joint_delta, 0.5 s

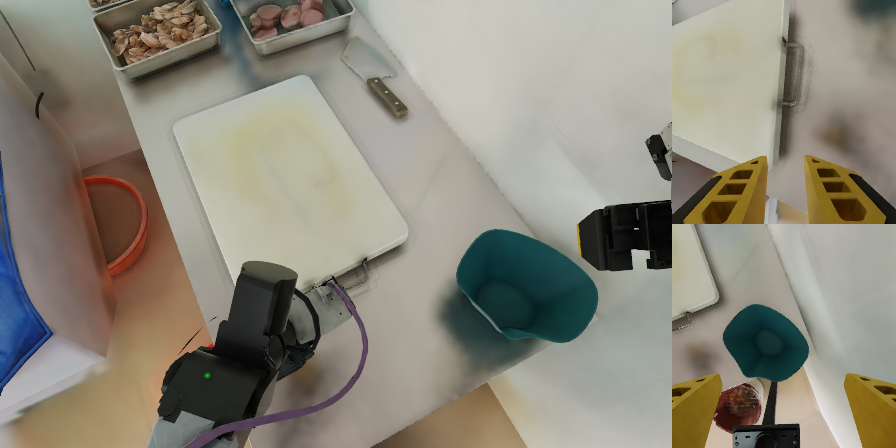R joints -14 78 99 -83 -5 -12, 280 -282 308, 47 -3 -88, -2 -100 2, 93. L joints -23 68 47 -33 1 44, 283 107 134, 52 -24 -82, -81 -44 -39, 24. Camera 90 68 750, 47 -5 -88, -11 -99 0

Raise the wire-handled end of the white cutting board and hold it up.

L440626451719480568499
